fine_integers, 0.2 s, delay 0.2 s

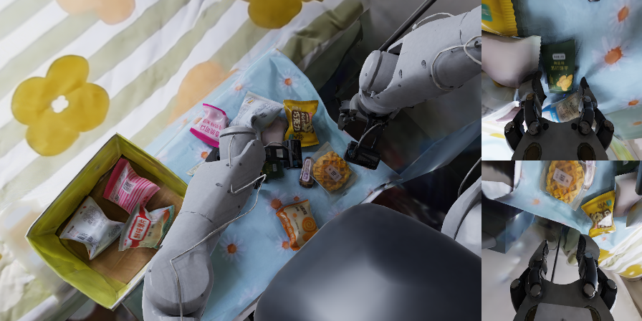R 255 -346 150, -5 7 -100, 87 50 -1, 55. L 340 -126 17, -9 -15 -98, -80 60 -2, 66. Camera 223 29 1179, 14 -12 -98, -66 -75 0
25469,-34600,15010,-15327,-26508,-611,5535,34001,-12571,1684,13314,-26790,1506,6566

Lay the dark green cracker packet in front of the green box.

25448,-34575,15004,-15334,-26498,-620,5584,33864,-12450,900,13279,-26787,1458,6468
